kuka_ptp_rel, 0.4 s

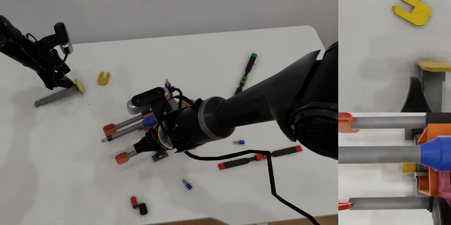R joints 50 130 -68 -59 16 85, 324 7 97, 39 15 -91, 33 -94 -1, 10. L joints 2 159 -132 -29 61 91, 545 240 75, 12 -41 -91, -97 -26 -1, 44. Camera 19 24 718, 51 -6 -86, -11 -99 0

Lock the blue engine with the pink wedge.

R: PTP_REL {A1 -0.57, A2 0.74, A3 -1.88, A4 3.38, A5 0.38, A6 -3.93}
R: GRIP(0.0)
L: GRIP(44.6)
